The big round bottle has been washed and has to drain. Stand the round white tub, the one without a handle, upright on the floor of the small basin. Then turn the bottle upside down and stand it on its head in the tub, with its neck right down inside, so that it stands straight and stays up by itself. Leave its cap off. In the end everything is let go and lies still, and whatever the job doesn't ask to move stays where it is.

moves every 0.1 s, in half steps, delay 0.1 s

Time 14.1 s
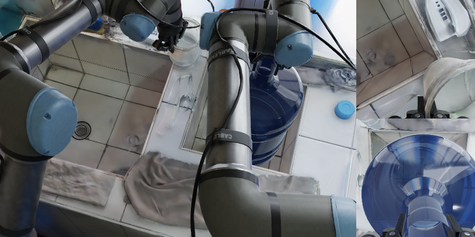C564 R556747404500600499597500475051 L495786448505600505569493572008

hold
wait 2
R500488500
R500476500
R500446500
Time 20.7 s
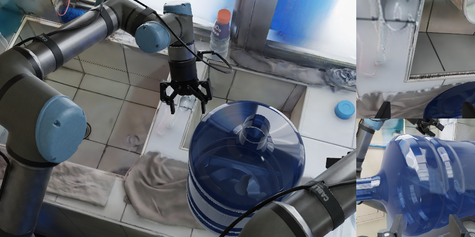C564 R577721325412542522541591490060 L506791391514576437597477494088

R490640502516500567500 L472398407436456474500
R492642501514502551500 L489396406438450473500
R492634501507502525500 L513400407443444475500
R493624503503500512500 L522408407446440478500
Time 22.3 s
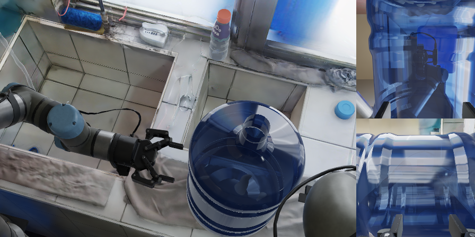C564 R574763326403500524499600500060 L503763344597500475525500597088

hold
R490500511 L515498504
R478500520 L529498507
R467498525 L539500505
R467498519 L538502501
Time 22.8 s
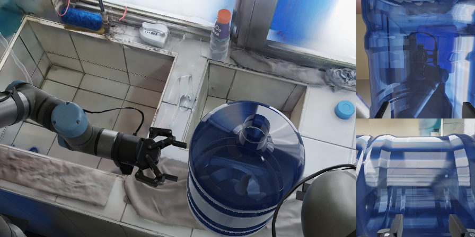C564 R572763328403499524499600500060 L506762345597500475525500597088

R473498512 L529502496
R481500506 L520500496
R486498504 L511500495
R490498502 L510500498
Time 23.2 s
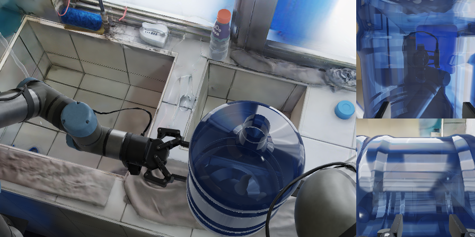C564 R568763330403499524499600500060 L511763344597500475525500597088

R490498502 L508502499
R492498501 L505500498
R494496501 L504498498
R496494502 L502496499
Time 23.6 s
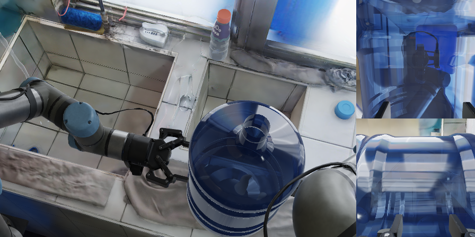C564 R567763330403500524500600500060 L512763344597500475525500597088

R498486501 L502486499
R498476501 L501478497
R498464501 L502466499
R498460501 L502462499
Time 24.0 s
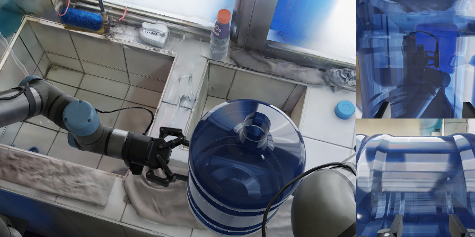C564 R567760330403500524500600500060 L512760344597500475525501597088

R498462501 L502462499
R498468501 L501468497
R498482501 L501482497
R498490501 L499492498
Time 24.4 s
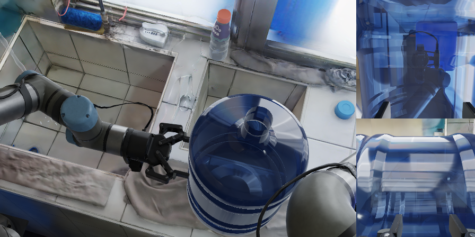C564 R567755330403500524500600500060 L512755344597500475525501597088

R498498501 L499498498
R498498501
R498498501
R498498501
R498498501
R498498501
R498498501
R498498501
R498498501
R498498501
R498498501
R500484511 L504486509
R503472521 L506474519
R510450552492500501500 L514450551494500501500
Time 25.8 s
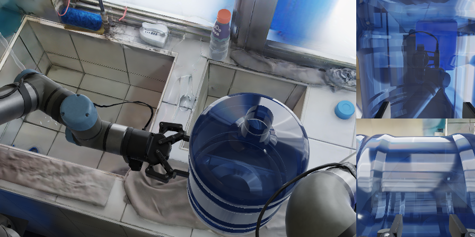C564 R567753331403500524500600500060 L512753345597500475525500597088

R516438576486500504500 L519438573486500502500
R518444586458500510500 L521444583458500510500
R515462574437500517500 L519464573437500517500
R511482559419500520500 L514484557422500521500
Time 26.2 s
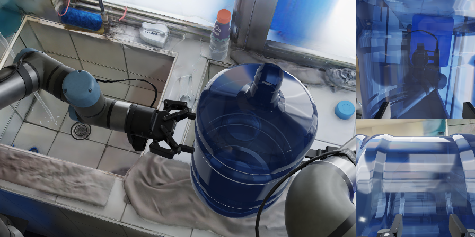C564 R570744343403500525496599485060 L515744357597500475524516596088

R510488552420500522500 L514488551422500521500
R508494547420500522500 L511494545421500519500
R508494549422500521500 L511496545421500519500
R508496547421500519500 L511500545421500519500
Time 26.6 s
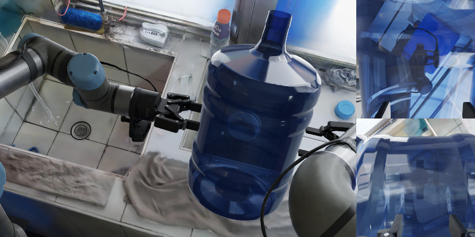C564 R572742353403499525484578440060 L518741367597500476519563576088

R508498549419500520500 L513500545421502519500
R508500547419500520500 L513502545419500520500
R508502547420500522500 L513502545421500519500
R508502547422500521500 L511502545422500521500
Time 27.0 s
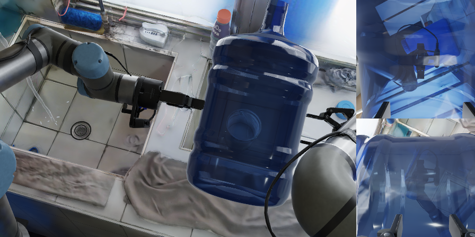C564 R574742361403500525477537410060 L520742375597500475509593535088

R508502547420500522500 L511502545422500521500
R508500549419500520500 L511502545422502521500
R509500546419500520500 L513502545421500519500
R508500547421498519500 L513502545421500519500
